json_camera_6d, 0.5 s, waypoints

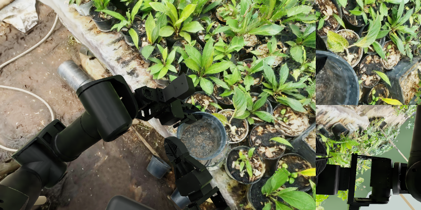R 35 101 624, -49 -82 31, 54 -56 -63, 2. L 122 33 709, 75 18 64, 17 88 -45, 7. Camera 965, 0 -36 -93
{"right": {"position": [0.035, 0.101, 0.624], "rotation": [-0.691, 0.142, -0.709, 0.535, -0.559, -0.633], "gripper": 0.002}, "left": {"position": [0.122, 0.033, 0.709], "rotation": [0.640, -0.448, -0.625, 0.173, 0.876, -0.450], "gripper": 0.007}}

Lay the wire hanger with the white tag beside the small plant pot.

{"right": {"position": [0.036, 0.092, 0.600], "rotation": [-0.691, 0.142, -0.709, 0.536, -0.556, -0.635], "gripper": 0.000}, "left": {"position": [0.121, 0.033, 0.710], "rotation": [0.643, -0.448, -0.621, 0.173, 0.875, -0.452], "gripper": 0.000}}
